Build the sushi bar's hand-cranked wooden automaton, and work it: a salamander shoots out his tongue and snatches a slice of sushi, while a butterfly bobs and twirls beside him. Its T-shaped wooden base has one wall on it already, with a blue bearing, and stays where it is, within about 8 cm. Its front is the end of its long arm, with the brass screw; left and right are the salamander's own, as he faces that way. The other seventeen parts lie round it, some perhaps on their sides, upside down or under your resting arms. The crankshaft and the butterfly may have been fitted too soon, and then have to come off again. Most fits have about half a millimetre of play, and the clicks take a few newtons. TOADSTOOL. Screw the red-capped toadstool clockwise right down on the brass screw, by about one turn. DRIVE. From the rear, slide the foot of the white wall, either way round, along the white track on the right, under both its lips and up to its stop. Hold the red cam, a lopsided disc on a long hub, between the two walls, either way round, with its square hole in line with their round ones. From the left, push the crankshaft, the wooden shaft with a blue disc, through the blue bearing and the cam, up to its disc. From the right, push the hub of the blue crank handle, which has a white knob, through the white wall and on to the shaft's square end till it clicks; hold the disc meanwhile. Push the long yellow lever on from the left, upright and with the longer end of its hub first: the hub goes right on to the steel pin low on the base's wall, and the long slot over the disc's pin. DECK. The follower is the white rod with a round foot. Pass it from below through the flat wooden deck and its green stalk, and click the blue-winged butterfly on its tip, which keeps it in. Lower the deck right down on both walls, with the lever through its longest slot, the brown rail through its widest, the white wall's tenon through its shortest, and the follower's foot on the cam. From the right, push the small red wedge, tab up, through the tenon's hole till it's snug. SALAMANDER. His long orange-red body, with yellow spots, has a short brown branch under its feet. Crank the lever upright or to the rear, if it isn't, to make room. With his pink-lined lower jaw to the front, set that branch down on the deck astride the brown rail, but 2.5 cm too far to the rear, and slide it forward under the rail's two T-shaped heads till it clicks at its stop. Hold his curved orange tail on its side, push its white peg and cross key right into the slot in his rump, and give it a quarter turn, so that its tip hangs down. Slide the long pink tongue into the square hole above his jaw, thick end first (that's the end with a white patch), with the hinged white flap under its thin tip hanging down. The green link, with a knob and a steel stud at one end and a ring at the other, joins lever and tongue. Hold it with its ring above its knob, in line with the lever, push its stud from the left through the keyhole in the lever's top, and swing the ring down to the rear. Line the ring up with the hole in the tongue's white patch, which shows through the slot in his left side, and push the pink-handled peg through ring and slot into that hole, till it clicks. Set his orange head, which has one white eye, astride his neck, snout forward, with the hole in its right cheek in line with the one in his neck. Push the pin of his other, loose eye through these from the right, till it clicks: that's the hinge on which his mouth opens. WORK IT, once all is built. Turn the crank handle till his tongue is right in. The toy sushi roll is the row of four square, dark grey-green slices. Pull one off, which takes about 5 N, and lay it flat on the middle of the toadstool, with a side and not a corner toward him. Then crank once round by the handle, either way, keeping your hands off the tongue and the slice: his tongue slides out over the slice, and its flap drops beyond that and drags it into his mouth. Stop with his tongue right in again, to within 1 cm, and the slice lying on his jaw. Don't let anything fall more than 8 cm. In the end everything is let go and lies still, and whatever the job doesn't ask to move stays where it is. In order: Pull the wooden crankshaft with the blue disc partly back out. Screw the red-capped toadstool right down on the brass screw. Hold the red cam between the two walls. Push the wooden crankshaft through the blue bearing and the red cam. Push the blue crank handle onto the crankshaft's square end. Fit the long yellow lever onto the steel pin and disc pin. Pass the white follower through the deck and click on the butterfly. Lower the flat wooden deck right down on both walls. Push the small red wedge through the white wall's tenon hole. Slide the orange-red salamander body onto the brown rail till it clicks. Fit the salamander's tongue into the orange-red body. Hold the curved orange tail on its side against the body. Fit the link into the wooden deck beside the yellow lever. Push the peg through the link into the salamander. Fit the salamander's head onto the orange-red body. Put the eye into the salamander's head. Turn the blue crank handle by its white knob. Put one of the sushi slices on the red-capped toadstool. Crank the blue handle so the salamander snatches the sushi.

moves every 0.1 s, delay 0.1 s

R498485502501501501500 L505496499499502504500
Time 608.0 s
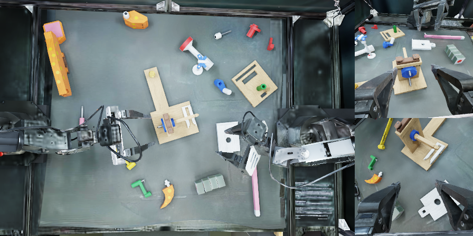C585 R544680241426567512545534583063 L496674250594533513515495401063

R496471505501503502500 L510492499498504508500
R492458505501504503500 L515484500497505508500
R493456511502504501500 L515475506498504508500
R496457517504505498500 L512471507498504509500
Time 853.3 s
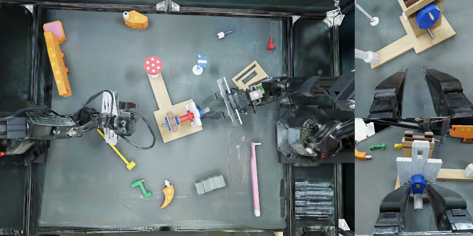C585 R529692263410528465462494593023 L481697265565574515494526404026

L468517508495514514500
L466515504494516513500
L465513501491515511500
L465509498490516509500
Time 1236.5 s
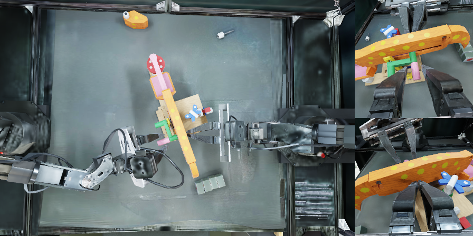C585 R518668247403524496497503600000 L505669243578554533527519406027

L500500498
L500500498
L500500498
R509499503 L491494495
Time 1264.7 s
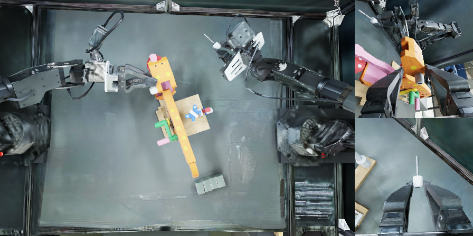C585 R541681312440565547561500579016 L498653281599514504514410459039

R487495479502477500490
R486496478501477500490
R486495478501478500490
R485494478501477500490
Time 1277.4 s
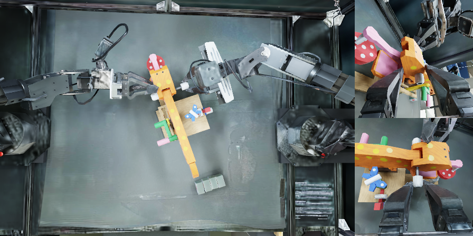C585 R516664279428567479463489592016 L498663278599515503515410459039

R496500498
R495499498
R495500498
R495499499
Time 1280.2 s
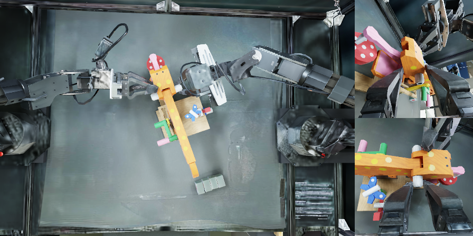C585 R512664278429567479464490593016 L498663278599515503515410459039

R491494485497498503490 L500497507498497499490
R491494486497498503490 L501496507498497499490
R492494486497498503490 L501497507499497499490
R494496490499498502490 L501498505500498499490
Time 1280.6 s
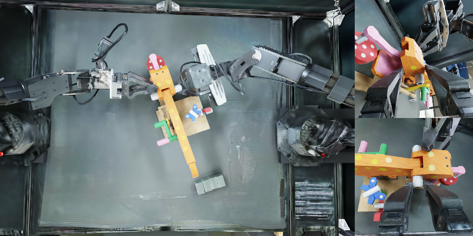C585 R512664277429567479464491593016 L498664278599515504515409460039

R496497493500499501490 L500498503500499499490
R496497494 L500500504
R498498495 L500499503501500500490
R499499498502499500490 L500499501
R500500500 L500500500
R501500501 L500501499
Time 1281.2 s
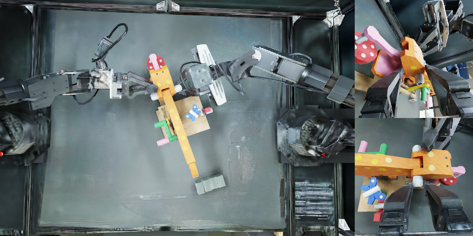C585 R512664277429567479464491593016 L498664279599515504515409460039

R502501502502499500490 L500500499501501500490
R503501504502500499490
R503501504
R503501504
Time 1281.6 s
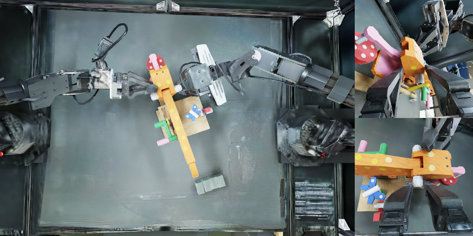C585 R512664277429567479464490593016 L498664279599515504515410460039

R503501504
R503501504
R503501504
R503501504
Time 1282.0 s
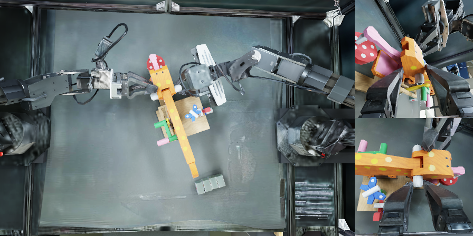C585 R512664277429567479463490592016 L498664278599515503515410460039

R503501504
R503501503
R503501503
R503501503
R503501503
R502501503
R502501502
R503501502
R502501502
R502501502
R501501501
R501501502
R501501502
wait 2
R500501501
R500501501
R500501501
R498499497499500501490 L500500501
R496497493 L500499502499499500490
R496498493498499501490 L500498502
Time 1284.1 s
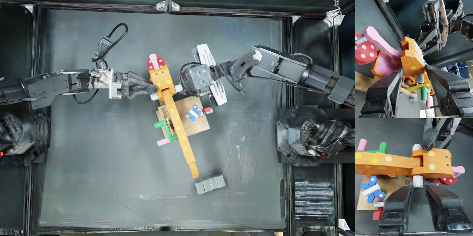C585 R512664278429567480463489592016 L498663278599515503515410459039

R495496492 L501498502
R493495489498499502490 L501498503499498499490
R494495489498499502490 L501498503
R494496490 L501497503
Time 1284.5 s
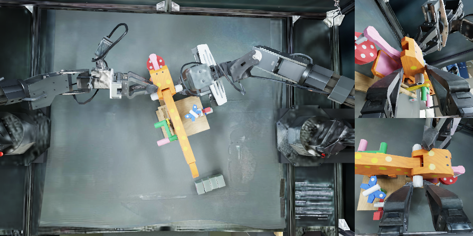C585 R512664278429567479464490593016 L498663278599515503515409460039

R495497492 L500499502500499499490
R497498495500499501490 L500500500501500500490
R498498496
R498499497501499500490 L499500499
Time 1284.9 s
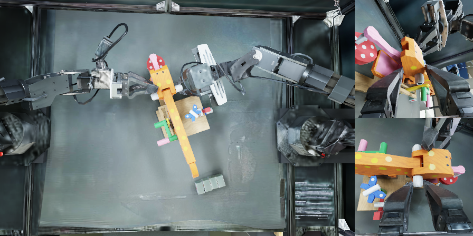C585 R512664278429567479464490593016 L499663279599514504515410460039

R498499497
R498498497
R497498496
R497499496
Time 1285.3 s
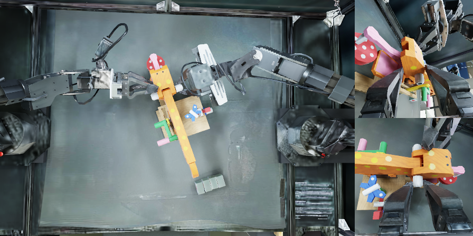C585 R512664278429567480463489592016 L499663279599514504515410459039

R497498497
R497499496
R498499496
R497499496
R497499497
R497498496
R498498497
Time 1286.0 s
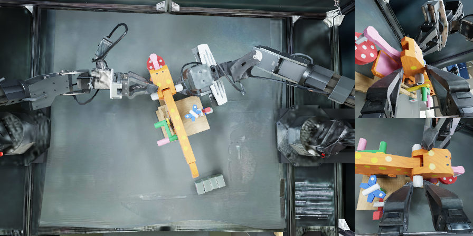C585 R512665278429567480464489593016 L498664279599514504515410460039

R498499497
R498499497
R499499498
R499499498
R499499498
R499499498
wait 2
R498498496499500501490 L500500501
R496497494498500501490 L500499501500499499490
R496496495
R495495492498499502490 L501498503
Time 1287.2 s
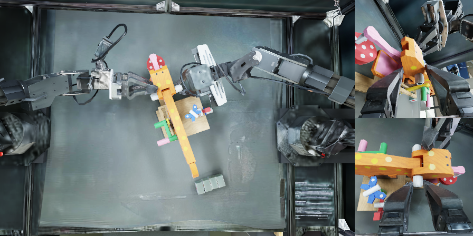C585 R512664277429567480464490593016 L498663278599514504514410459039

R494494491498499503490 L501499504498499499490
R493494490497499503490 L501497504
R493493488497499503490 L501497505498498499490
R493493489498499503490 L501497505
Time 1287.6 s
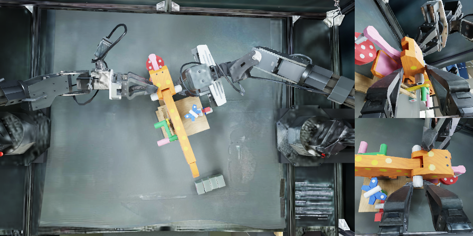C585 R512664277428567479465491593016 L498663278599514504514410460039

R493493488498499503490 L501498505
R494493489498499503490 L501497505
R494493489498499503490 L501498505
R493493488498498503490 L501498505
R494493489498499503490 L501498505
R493493488498499503490 L501498505
R494493488498499502490 L501498505
R494493489498499502490 L501498505
R493493488498498503490 L501498505
R493493488498498503490 L501498505
R494493489498498502490 L501498505
R494493489498499502490 L501498505
R493492489499499503490 L501498505
R494494491 L501498504
R495495492 L501499503
R496496492499499501490 L501499503
R496496493 L501499503
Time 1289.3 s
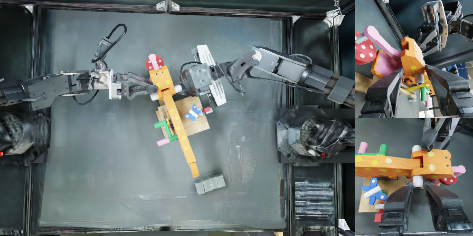C585 R512664277428566479465491593016 L498663278599514504514409461039

R497497494 L501499502500500500490
R497496494 L500499502
R497497495499499501515 L500499502500500500515
R497497495499500501515 L500499502501500500515
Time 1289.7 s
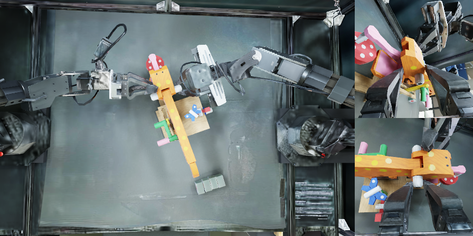C585 R512664277428566479465491593018 L498663278599514505514409461040

R498498497500500501511 L500500500501500500513
R501499501 L500504498
R501500503 L500505497
R502500503 L499506496
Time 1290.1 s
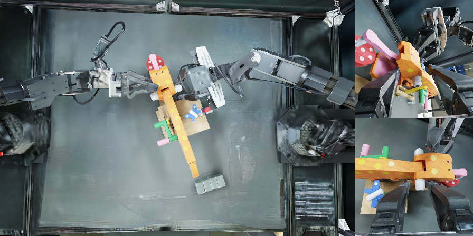C585 R511664276428566478464491593030 L498662280599512506513409461053

R509495504 L491504495501502502500
R514490506500501499500 L483504494501502502500
R517487508 L479505495
R513490507 L484508495500502503500
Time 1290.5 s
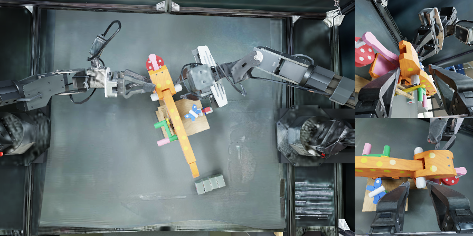C585 R513662276429567478464492593030 L495660279599511506512409460053

R512490507 L486509495500502503500
R512491505 L487510495500501503500
R512491505 L487511496499501503500
R511492505 L487511495499501503500
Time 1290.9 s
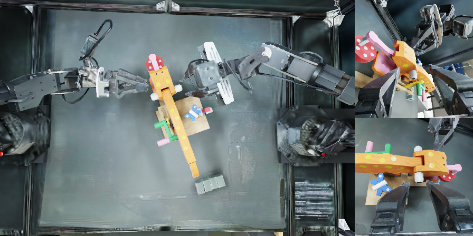C585 R516659278428566478464491593030 L492659279599510505511409459053

R511493505 L487511497499500503500
R511492506 L488510496499501503500
R511493504 L488511495499501504500
R508495504 L491512496499501504500
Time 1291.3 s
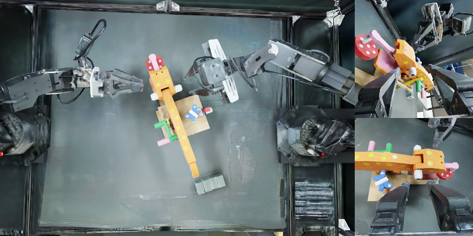C585 R518657278428566478464491593030 L489659279599510505511409460053

R506497503 L494513495499501504500
R505499503 L496513496499501504500
R505499503 L496512496499501503500
R505499503 L496512496499500503500
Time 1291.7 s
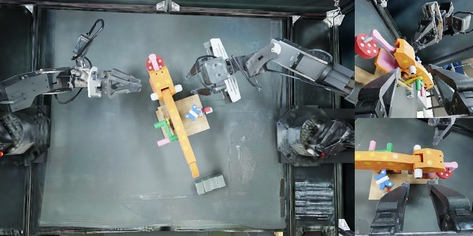C585 R518657278429566478464492593030 L488658279599510504511409459053

R505499503 L496513496499500504500
R504499502 L498510497500501503500
L499507497
L499505498
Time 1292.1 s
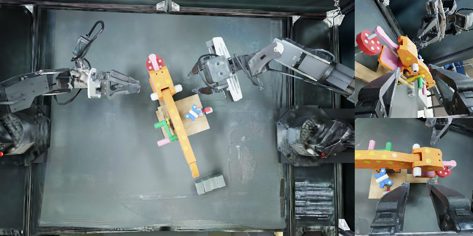C585 R519657279428566479465491593030 L487661278599513504513409460053

L500504499
L501502499
hold
hold
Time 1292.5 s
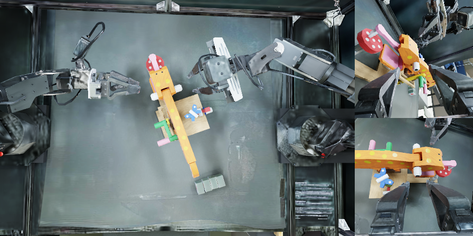C585 R520657279428566479465491593030 L487662278599513504514409460053

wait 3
R505511502497498499506 L500510505508501501486
R510522502494496497506 L500520511516503502486
R516530502492495497500 L498522516519503503492
R518533499491495498500 L495520518520503504500
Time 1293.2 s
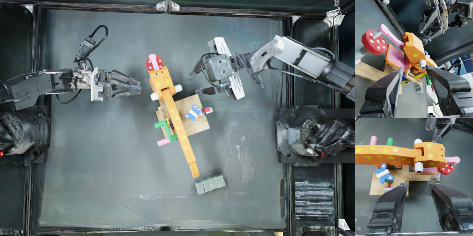C585 R523661280430566473461496592035 L487668280599516502515417446040

R520530496492496499500 L494515518521504504500
R522529494493497500500 L494512518521504505500
R523527491494498502500 L494509518521504505500
R523526489495499503500 L494508518521505506500
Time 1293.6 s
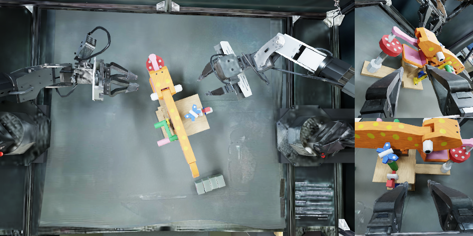C585 R531670278431563466458503591035 L484674284597523501516435425040

R523524487497500503500 L495507518520505507500
R522523485499501504500 L495506520520505507500
R521523484500503504500 L498508519520506507500
R519525484500504503500 L500508520521507506500
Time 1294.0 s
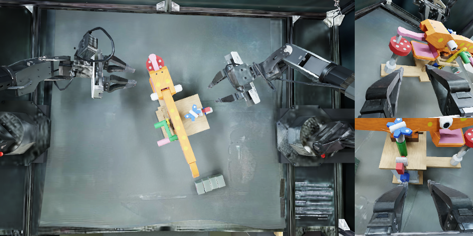C585 R539678274427560466459502591035 L482678289595532500514457411040

R517527485501504501500 L503510520520508506500
R514527486501504500500 L505511519519508505500
R509519490500503500500 L504506515513505503500
R507518490499503499500 L506508514512505502500
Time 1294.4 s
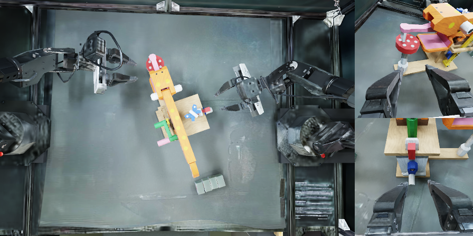C585 R544686270425559471464499593035 L483683293592538497506479402040

R506520490499502498500 L509510514512506502500
R505519490499501498500 L509510513511506501500
R502516491498501497500 L508508512509505501500
R500513492498500497500 L507506509507504500500
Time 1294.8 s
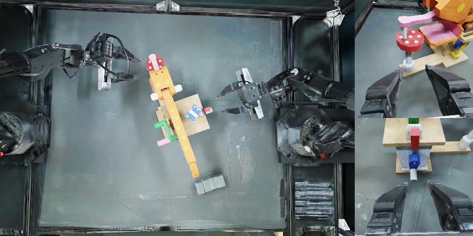C585 R545691269424560475468499595035 L486688296591542494498492400040

R498511493 L506503508506503499500
R499511493498499498500 L506502507505503499500
R499510492498499498500 L506502507504503499500
R499510493498498498500 L506502507504502499500
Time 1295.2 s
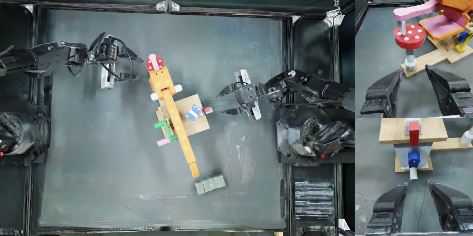C585 R545692269424561476470500595035 L487691296590543492492498400040

R499510493498498498500 L506501507505502499500
R500508493498498499500 L505498506504501499500
R499506494 L504496505
R500506493 L503496504
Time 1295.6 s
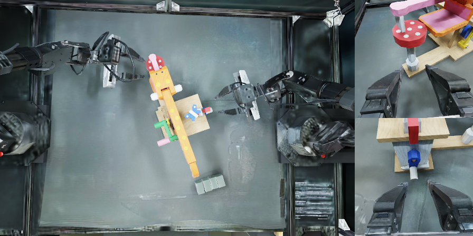C585 R544694269425561476470501595035 L488693297590543492490502401040

R500505493 L503495504
R501505493 L503495504
R501505492499498499500 L502495503
R501504494 L501497501
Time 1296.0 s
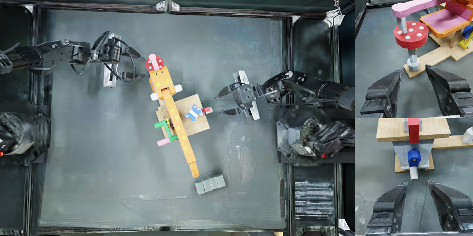C585 R544694268425561475469502595035 L488692298590543492490502401040

R500502497 L501497502
L501497501
L500498501
hold
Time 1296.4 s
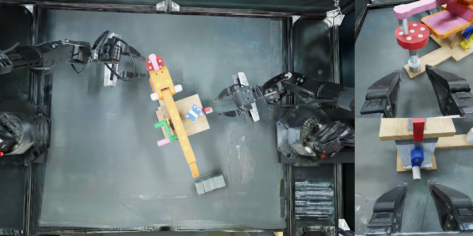C585 R544695268425561474468502595035 L488692298590543492490503401040

hold
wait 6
R495504499 L507504499
R491508497 L512506498
R491506497 L512507498
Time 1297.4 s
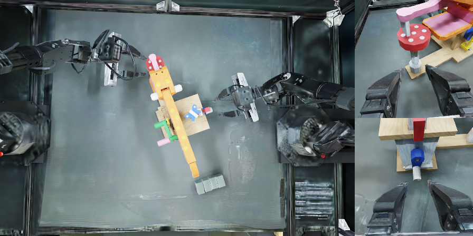C585 R543697267426562473468503595035 L490691299591542494492503400040

R492504499 L512510495
R492503501 L510511496
R491503501 L510510497
R491502502 L510509496
